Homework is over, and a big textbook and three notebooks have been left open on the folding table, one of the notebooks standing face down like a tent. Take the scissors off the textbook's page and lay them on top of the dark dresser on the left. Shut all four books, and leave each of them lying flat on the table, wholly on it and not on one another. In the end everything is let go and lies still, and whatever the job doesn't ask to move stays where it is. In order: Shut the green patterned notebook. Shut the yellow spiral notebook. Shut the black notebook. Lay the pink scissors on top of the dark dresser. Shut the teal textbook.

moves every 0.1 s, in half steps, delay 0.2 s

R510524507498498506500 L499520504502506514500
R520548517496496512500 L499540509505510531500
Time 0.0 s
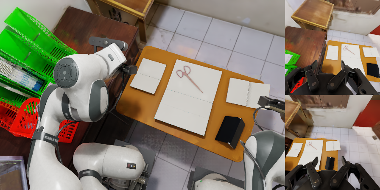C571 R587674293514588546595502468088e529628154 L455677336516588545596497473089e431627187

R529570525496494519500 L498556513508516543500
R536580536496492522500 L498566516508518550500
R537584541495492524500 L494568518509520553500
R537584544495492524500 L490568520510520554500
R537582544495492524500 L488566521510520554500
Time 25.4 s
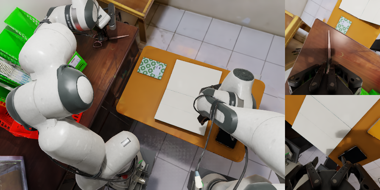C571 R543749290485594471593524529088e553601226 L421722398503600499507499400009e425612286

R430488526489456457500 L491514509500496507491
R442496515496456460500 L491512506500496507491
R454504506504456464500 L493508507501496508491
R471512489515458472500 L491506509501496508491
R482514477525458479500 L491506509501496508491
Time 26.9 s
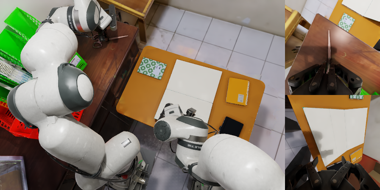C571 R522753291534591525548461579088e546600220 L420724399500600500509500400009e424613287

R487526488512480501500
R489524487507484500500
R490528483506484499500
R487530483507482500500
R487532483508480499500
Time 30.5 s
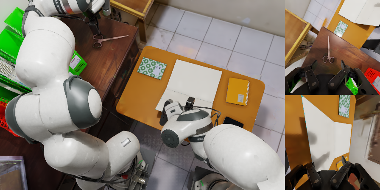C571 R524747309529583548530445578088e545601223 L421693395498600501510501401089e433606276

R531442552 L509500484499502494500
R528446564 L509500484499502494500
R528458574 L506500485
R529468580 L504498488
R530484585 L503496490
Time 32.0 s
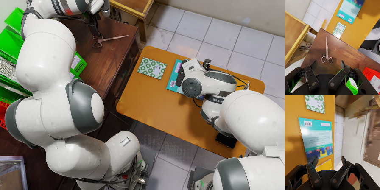C571 R543738349528584547532445577088e544604239 L423692392500600500510500400089e435605274

R511550560 L502502504
R505500533493498503500 L502502504
R502454511488498506500 L499502504
R498440499488498506500 L501502506
R501418481485496507500 L502502504
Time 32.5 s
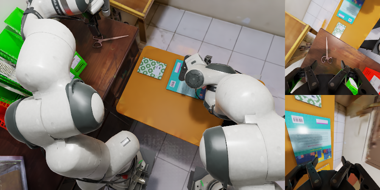C571 R547747358528585545532448579088e541610252 L423692392500600500510500400089e435605274

R505410462483498507500 L499502504
R507410449478498506500 L501502506
R504416444479498505500 L501502506
R501430444481498506500 L499500504
R497444446482498504500 L499498504
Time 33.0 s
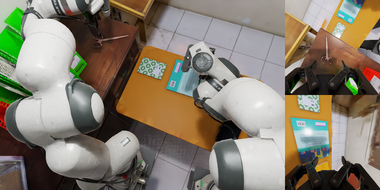C571 R548735359523590538534456583088e545606245 L423692392500600500510500400089e434605274

R496456450484496506500 L499498504
R496464455485496504500 L499498504
R495472459486498505500 L500498503
R494474461486498505500
R492476463488498506500
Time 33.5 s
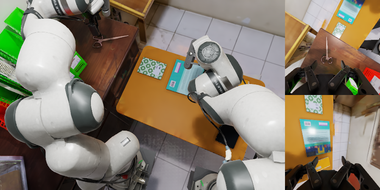C571 R549725356521592532535462586088e546603236 L423692392500600500510500400089e434605274

R492476467489498505500
R491474469489498505500
R489480470489498505500
R489484475490496503500
R488488476492496504500
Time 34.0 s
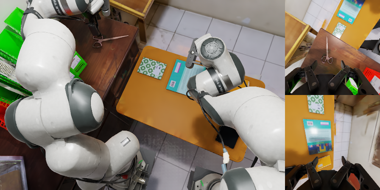C571 R550722353520594529536465587088e547602233 L423692392500600500510500400089e434605274

R488490479492498504500
R488492479492498504500
R488492479493498503500
R490490483496498502500
R491492489
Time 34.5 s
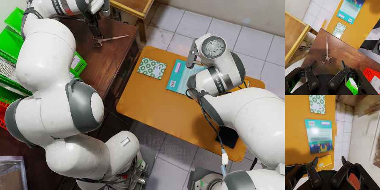C571 R550722352519594527536467588088e547602232 L423692392500600500510500400089e434605274

R494498491
R497502493
R497506493
R498506496
hold
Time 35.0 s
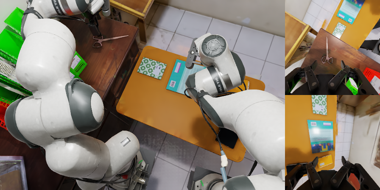C571 R549720351518595526535469588088e547602230 L423692392500600500510500400089e434605274

hold
hold
hold
hold
hold
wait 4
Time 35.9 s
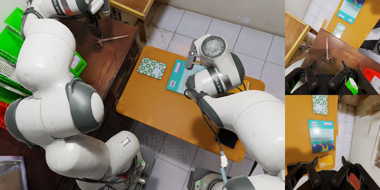C571 R549721350518595526535469588088e547602230 L423692392500600500510500400089e434605274

hold
hold
hold
hold
hold
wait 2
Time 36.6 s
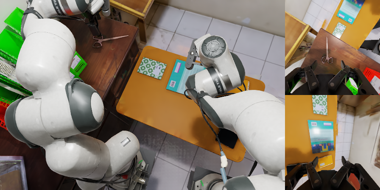C571 R549720350518595526535469588088e547602230 L423692392500600500510500400089e434605274

done
